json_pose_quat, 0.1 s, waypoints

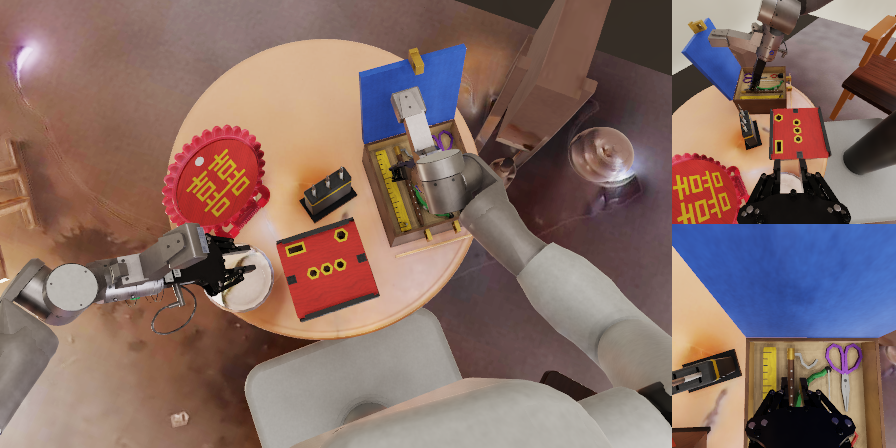R 446 -229 98, 42 -3 -90, -7 -100 0, 15. L 342 100 270, -4 -82 -58, -100 6 0, 23. Camera 141 28 1176, 22 -8 -97, -35 -94 0
{"right": {"position": [0.446, -0.229, 0.098], "rotation": [0.010, 0.975, -0.034, 0.218], "gripper": 0.015}, "left": {"position": [0.342, 0.100, 0.270], "rotation": [0.334, 0.610, -0.645, 0.317], "gripper": 0.023}}

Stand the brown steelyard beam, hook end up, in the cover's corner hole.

{"right": {"position": [0.446, -0.228, 0.085], "rotation": [0.010, 0.974, -0.034, 0.223]}, "left": {"rotation": [0.335, 0.611, -0.643, 0.317], "gripper": 0.024}}
